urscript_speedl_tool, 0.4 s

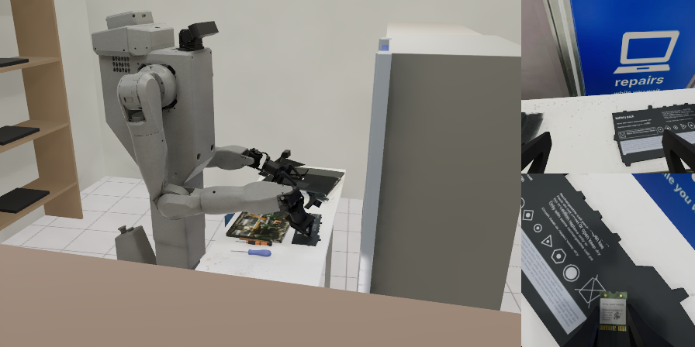R 176 867 1712, 34 87 36, 65 6 -76, 21. L 153 749 1959, 87 37 -33, -35 -2 -94, 89. Camera 887, 0 34 94, 100 0 0

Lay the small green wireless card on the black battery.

speedl(in_tool([0.007, 0.002, 0.005, 0.00, 0.02, 0.01]), a=5) # right
rq_move(232) # right
speedl(in_tool([0.000, 0.000, 0.000, 0.00, 0.00, 0.00]), a=5) # left
rq_move(2) # left
